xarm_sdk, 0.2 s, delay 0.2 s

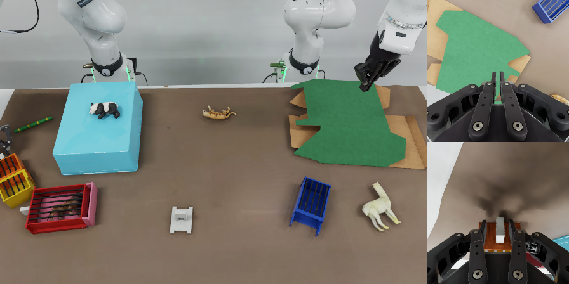R 474 -668 25, 47 33 -82, -58 81 -1, 39. L 434 421 288, 0 0 -100, 34 -94 0, 8. Camera 1052 -30 889, -59 4 -81, 4 100 2
right.set_servo_cartesian([473.7, -668.3, 25.4, -179.5, 34.9, -144.1])
right.set_gripper_position(378)
left.set_servo_cartesian([434.4, 421.5, 287.6, 179.8, 0.2, 19.7])
left.set_gripper_position(81)

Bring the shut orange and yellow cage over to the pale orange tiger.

right.set_servo_cartesian([472.9, -667.8, 25.6, -179.8, 35.0, -144.3])
right.set_gripper_position(332)
left.set_servo_cartesian([434.7, 421.4, 287.6, 179.8, 0.2, 19.7])
left.set_gripper_position(83)
